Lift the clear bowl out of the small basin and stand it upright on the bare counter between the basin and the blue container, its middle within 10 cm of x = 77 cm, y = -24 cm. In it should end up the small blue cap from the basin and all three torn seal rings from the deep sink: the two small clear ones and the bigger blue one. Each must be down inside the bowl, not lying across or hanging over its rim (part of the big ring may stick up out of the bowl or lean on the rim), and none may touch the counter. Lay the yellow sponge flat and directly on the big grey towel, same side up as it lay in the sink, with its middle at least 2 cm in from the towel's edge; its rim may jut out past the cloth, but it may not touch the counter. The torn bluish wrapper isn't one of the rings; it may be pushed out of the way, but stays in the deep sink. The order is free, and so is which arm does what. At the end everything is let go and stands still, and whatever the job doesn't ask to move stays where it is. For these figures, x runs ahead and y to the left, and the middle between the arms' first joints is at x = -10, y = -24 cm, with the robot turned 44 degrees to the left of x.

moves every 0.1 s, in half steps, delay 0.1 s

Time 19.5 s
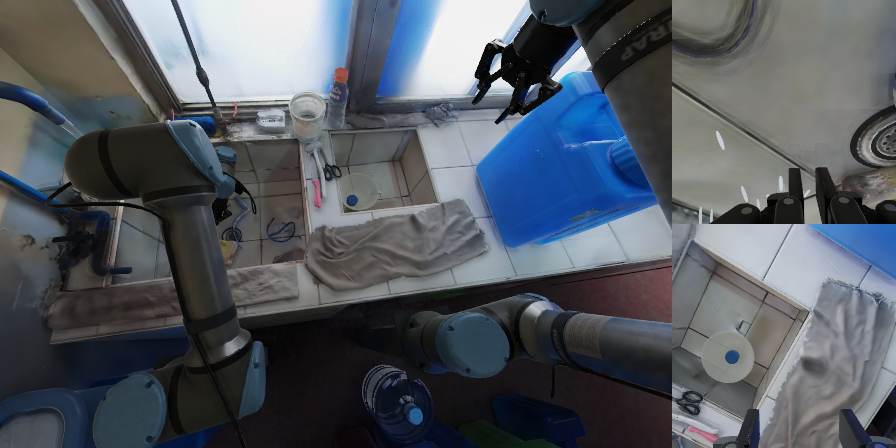C567 R581594352500600500561500421055 L395755352471584454585500447025

L500494502500500500540
L500496502500500500540
L500496502500500500539
L500496502500500500527
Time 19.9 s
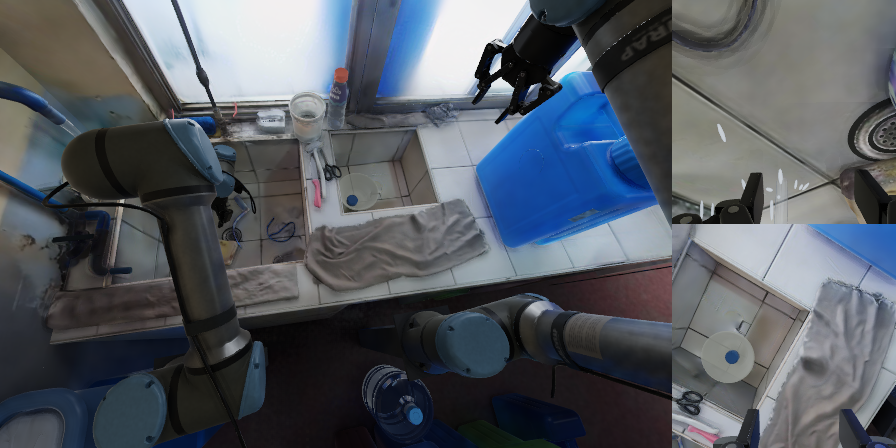C567 R581594352500600500561500421055 L395755351471584453585499447073

L500498502502500500515
hold
hold
hold
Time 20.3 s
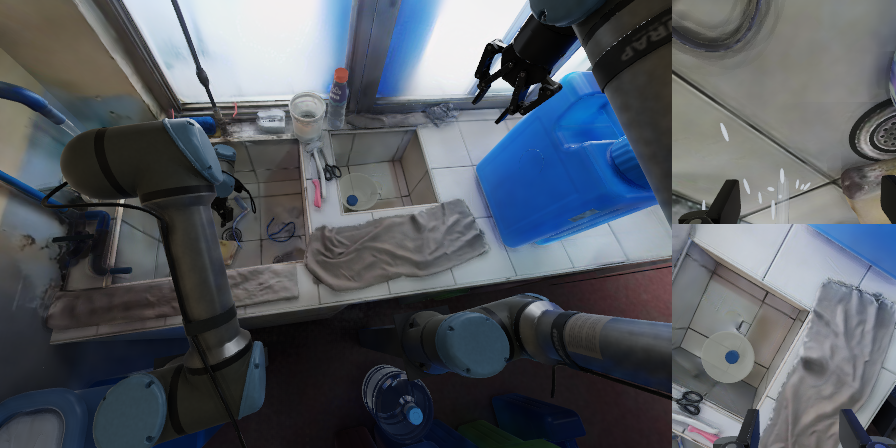C567 R581594352500600500561500421055 L394755352471584454585500447088

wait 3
L503502496500502500500
L506506487503506496500
L512512471505512493500
L518514456507516491500
